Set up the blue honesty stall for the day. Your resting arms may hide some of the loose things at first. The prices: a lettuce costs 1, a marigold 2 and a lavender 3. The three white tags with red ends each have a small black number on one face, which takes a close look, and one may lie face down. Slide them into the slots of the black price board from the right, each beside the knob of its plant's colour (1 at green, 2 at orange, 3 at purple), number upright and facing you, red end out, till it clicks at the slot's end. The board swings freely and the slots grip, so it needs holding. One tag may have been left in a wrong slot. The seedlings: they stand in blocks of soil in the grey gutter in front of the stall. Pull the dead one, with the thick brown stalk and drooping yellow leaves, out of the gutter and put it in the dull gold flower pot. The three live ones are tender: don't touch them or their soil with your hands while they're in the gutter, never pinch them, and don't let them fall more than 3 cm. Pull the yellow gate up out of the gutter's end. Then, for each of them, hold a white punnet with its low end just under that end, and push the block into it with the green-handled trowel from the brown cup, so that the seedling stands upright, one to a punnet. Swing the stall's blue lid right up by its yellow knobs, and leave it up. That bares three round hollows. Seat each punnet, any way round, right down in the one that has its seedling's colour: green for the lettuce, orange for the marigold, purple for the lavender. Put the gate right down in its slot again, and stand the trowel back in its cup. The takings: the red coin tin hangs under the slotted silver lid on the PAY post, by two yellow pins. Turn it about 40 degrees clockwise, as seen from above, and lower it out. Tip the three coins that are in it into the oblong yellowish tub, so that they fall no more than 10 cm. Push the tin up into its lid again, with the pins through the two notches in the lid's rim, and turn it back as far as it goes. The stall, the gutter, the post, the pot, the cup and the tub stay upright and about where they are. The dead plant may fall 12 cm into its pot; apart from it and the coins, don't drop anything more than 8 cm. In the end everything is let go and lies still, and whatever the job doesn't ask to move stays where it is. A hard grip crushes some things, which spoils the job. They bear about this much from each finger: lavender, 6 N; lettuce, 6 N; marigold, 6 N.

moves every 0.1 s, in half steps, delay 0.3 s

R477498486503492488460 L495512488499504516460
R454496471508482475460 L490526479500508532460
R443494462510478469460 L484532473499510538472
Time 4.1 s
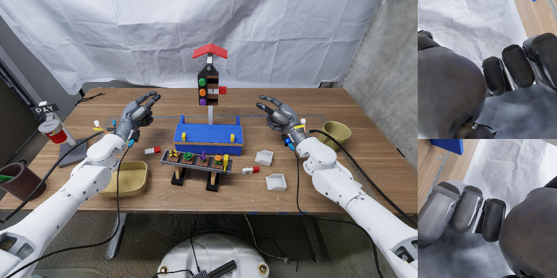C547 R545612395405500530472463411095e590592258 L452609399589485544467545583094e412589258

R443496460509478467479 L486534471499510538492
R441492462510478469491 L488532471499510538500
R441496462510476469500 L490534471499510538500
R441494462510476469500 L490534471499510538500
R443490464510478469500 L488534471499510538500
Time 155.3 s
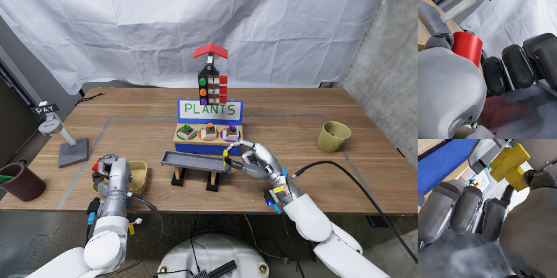C547 R512616338404525516483500401019e592593222 L411628338411501546543465583044e394576228

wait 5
R502504500500504498490 L494504498499496484490
R506510500498510496490 L486506499496492468490
R506514498496508498490 L486500501495492462490
R504516496 L486498503495494462490
R502516500 L488500503495494460490
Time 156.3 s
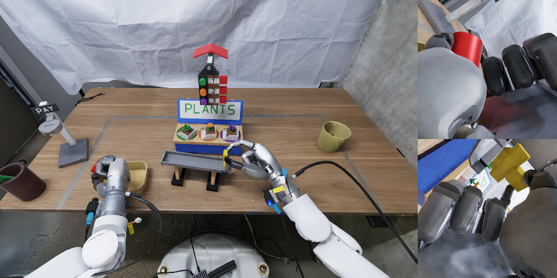C547 R513616339405526519480500402019e591593221 L409630337410512543536462585044e393575228

R500518500 L486498503495492462490
R500516500 L488494503497492462490
R500518500 L490492501497494462490
R500512500 L492490501499494462490
R500504502 L494488500499494462490
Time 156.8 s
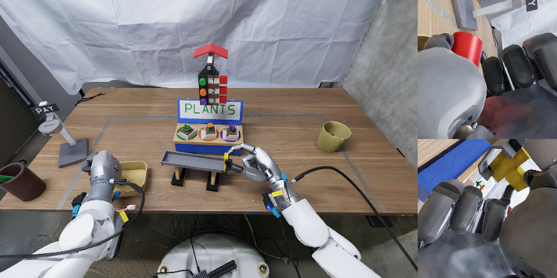C547 R513620338406526520479499402019e590594221 L404633337417545534515459590044e388568228

L494488500499494460490
L494486500501494462490e483456489
L492486503503492464490e490468479
L486490503505490461490
L477490512511486465490
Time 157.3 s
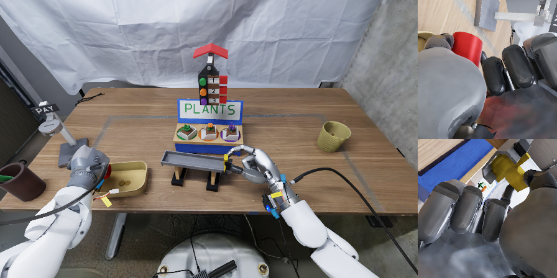C547 R513621338405526520479499402019e590594221 L402633336436572527494460591044e383558228

L473488520514484469490e513516459
L468492523516480469490e522538452
L460494525518478471490
L460494527520478470490
L462496529520478470490
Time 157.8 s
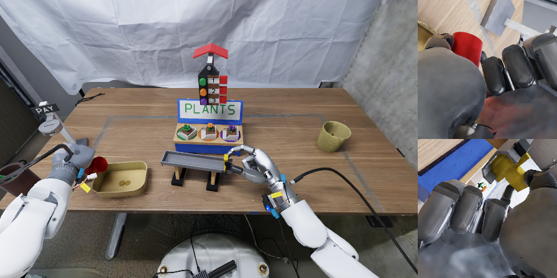C547 R513621338405526520479499402019e590594221 L397633339458587527469459586044e384557222

L460494531520478472490
L460494531520478470490
L460492531520478470490
L460492529520476472490
L460492531520476472490
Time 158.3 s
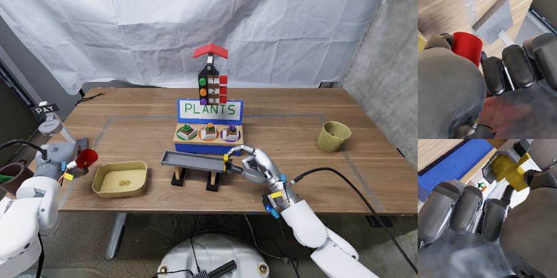C547 R513621338405526520479499402019e590594221 L389634345477591534443459571044e391568215

L462494531520478470490
L460492531522478470490
L460492529520478470490
L460494529520478470490
L458492529520478470490
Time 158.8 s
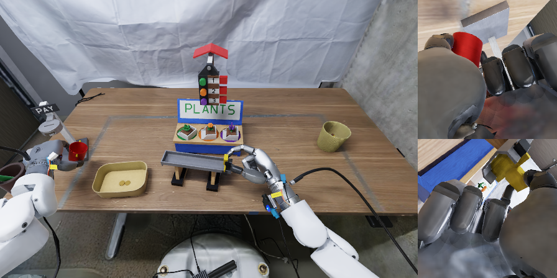C547 R513621339405526520479499402019e590594221 L380634351493589545421467552044e400578215

L458492529520476470490
L458492529520476470490
L460490531516492473490
L462490529510506477490
L463488519507508485490
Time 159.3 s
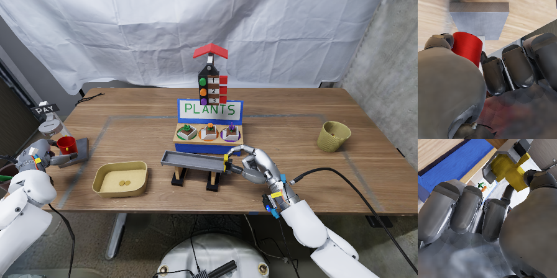C547 R513621339405526520479499402019e590594221 L372635357506581558406485531044e407586219

L471488514501518492490
L479490514498532494490
L476490506498522498490
L474492504498518500490
L489494509498526496490
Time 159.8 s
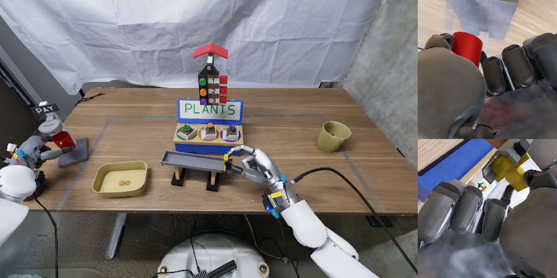C547 R513621339405526520479499402019e590594221 L368634363527577558411498545044e404585223

L481490512498524496490
L477490510498522496490
L483492511498526496490
L483492511498524496490
L487494509500512498490
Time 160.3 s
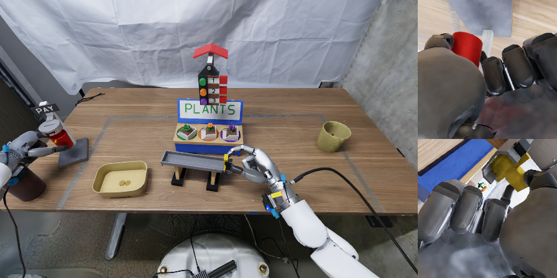C547 R513621339405526520479499402019e590594221 L365633364540578548421502562044e396579228

L492496507
hold
hold
L502496502
L502496502
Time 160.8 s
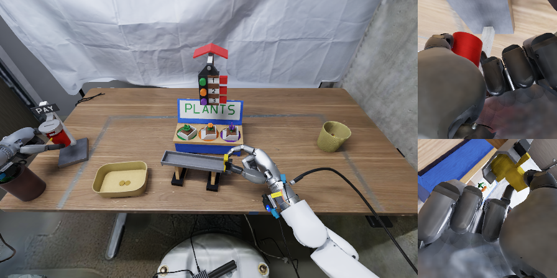C547 R513621339405526520479499402019e590594221 L362632365546577543428504570044e392575235

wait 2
R500502500500500498525 L500490500500502500490
R500502500500500498525 L498482500500506502490
R500502498500500500521 L496476500
R498486496504500504505 L494476500
R518478495 L496478500
R533472491 L498474502
R539472491 L498476504
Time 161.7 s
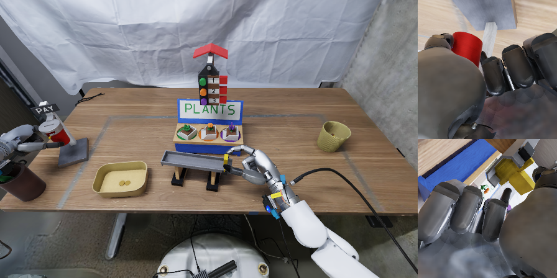C547 R513622338406527520479498402039e591594221 L362630365547578542430504571044e391574235

R522484494 L500488500
R516486495 L500492500
R518484495 L498496500
R520482494
R516486495
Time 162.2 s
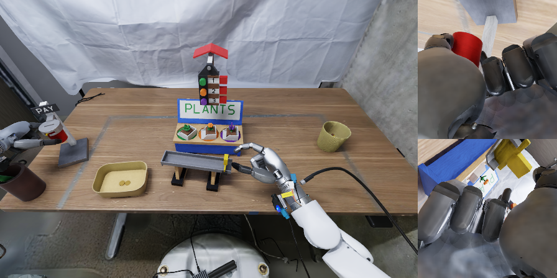C547 R519618337406526520479498402039e594591219 L362626366547578542430503572044e391573234

R514488495
R514488497
R512486497
R512486495
R506490498
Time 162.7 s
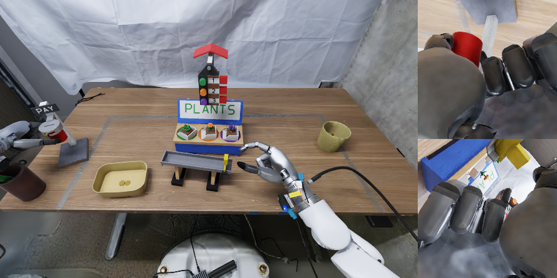C547 R524616336406526520479498402039e596590217 L362626366547578542430503572044e391573234

R502494498
R500494498
R500494500
R500494500
R500494500
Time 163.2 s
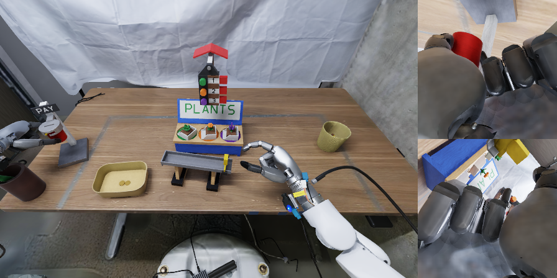C547 R525615336406526520479498402039e598589217 L362626366547578542430503572044e391573234

R500496500
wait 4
L502500500500488500490
L504500500500478500490
L506500498500472500490
L506500496500472500490
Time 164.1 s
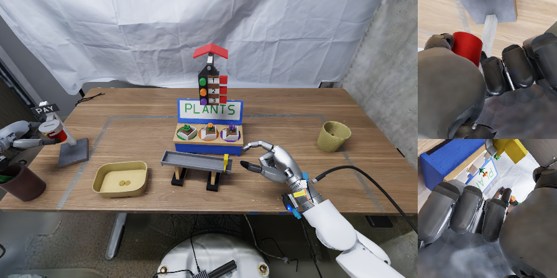C547 R525614336406526520479499402040e598589217 L362626366546578543428503570044e392574233

L506500498502474500490
L506500498502474500490
L508502497500472500490
L508502497500472500490
L508504499500474500490
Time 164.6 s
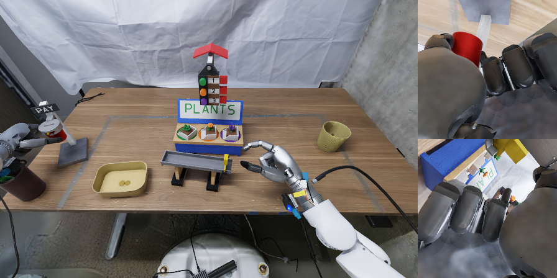C547 R525614336406526520479499402040e598589217 L363626366534577553414503550044e397579227

L508504501500474500490
L508504501500472500490
L508502501500472500490
L508504501500472500490
L508504501500472500490
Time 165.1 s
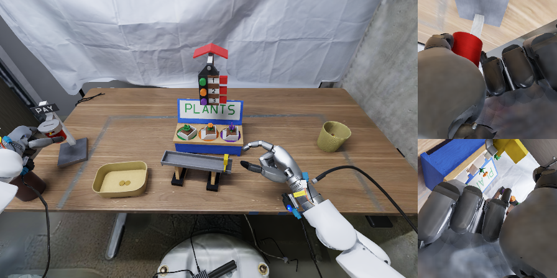C547 R525614336406526520479499402040e598589217 L363626365520578560404503528044e403585228

L510504501500472498490
L510506501500474498490
L508506501500484500490
L506506500
L506506500
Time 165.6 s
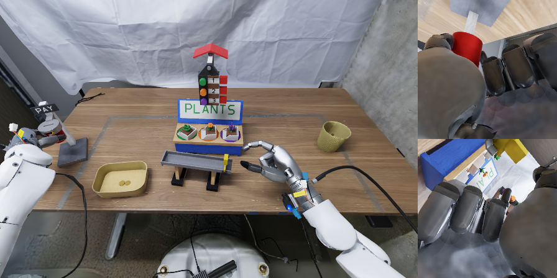C547 R525614336406526520479499402040e598589217 L364626366505577563400503504044e411591234

L506506500
L506506500
L504506500
L504506500
L504506500
L504506500
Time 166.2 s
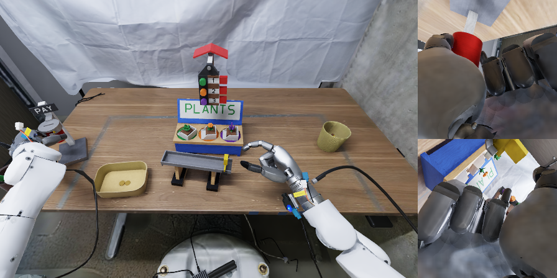C547 R525614336406526520479499402040e598589217 L364626366503577564400503502044e413593237

L504504498
L504504498
L504504500
L504504500
L504504498
L504504500
L504504500
L504504500
L502504500
L502504500
L502504500500500498524
L504504500500500498524
L502504500500500498522
L488490499500498504505
L488488499
L492490501
L496492502
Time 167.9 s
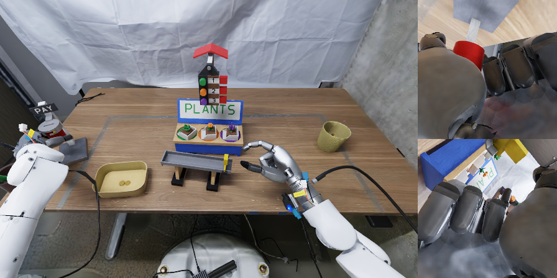C547 R525614336406526520479499402040e598589217 L366628365505578563400504502064e414593236

L496490472500504500500
L495488440500506502500
L494494422498506502500
L503484432492518505500
L510466445489530509500
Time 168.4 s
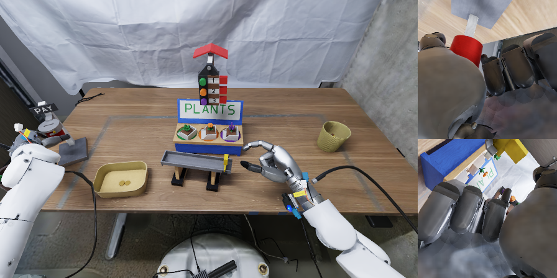C547 R525614336406526520479499402040e598589217 L364626361504577563400503504064e411591231

L507452455487534513500
L509456459487534511500
L509456463487534511500
L507456463487534511500
L507454463487534511500
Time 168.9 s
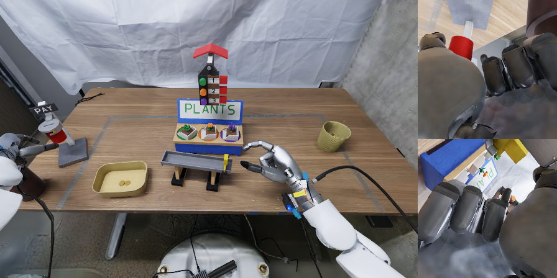C547 R525614336406526520479499402040e598589217 L367618349513583554404498527064e403580214

L507454461487534511500
L507454463487534513500
L505454463487534513500
L505454465487534511500
L501456466487534511500
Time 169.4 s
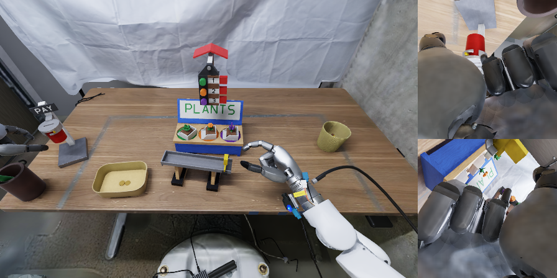C547 R525614336406526520479499402040e598589217 L370607340520590540417495555064e395565203

L501456466489532511500
L503454466489532511500
L503454466487534511500
L502452468487534513500
L502452470489532513500
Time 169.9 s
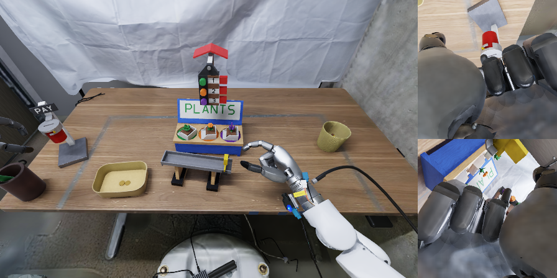C547 R525614336406526520479499402040e598589217 L374596332522595523438496578064e390554199

L504452470489532511500
L501472482492520507500
L494488494498506502500
L498502498
hold
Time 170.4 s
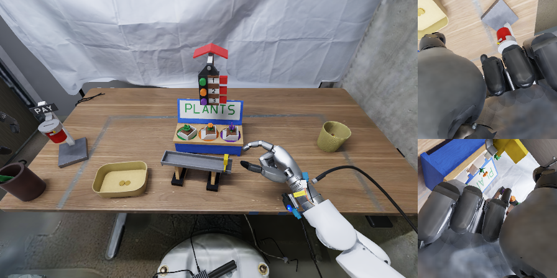C547 R525614336406526520479499402040e598589217 L376586326518598508462499592064e386546200

hold
hold
hold
hold
hold
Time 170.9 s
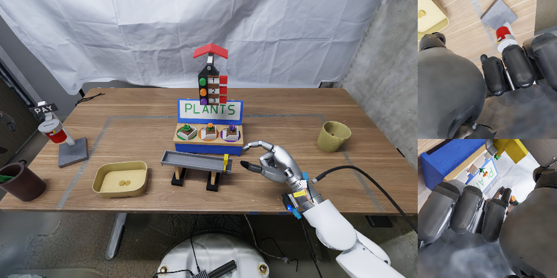C547 R525614336406526520479499402040e598589217 L375586325518598508462499592064e386546201

hold
hold
hold
hold
hold
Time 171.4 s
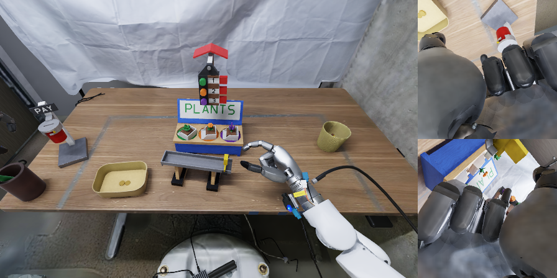C547 R525614336406526520479499402040e598589217 L375586325518598508462499592064e386546201

hold
hold
hold
hold
hold
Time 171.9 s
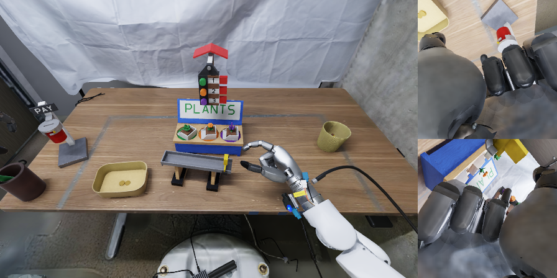C547 R525614336406526520479499402040e598589217 L375586325518598508462500592064e386546201

done
